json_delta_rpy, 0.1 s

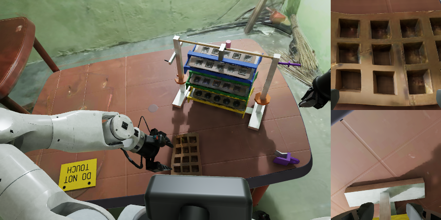R 483 -330 177, 17 30 -94, -88 47 -1, 29. L 315 118 57, 0 -57 -82, -100 0 0, 82. Camera -4 -11 851, 54 17 -82, 9 -99 -14

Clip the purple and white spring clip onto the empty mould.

{"right": {"position": {"x": -23.7, "y": 1.8, "z": -12.4}, "rotation": {"roll": -2.4, "pitch": 1.8, "yaw": 1.6}, "grip": 0.37}}
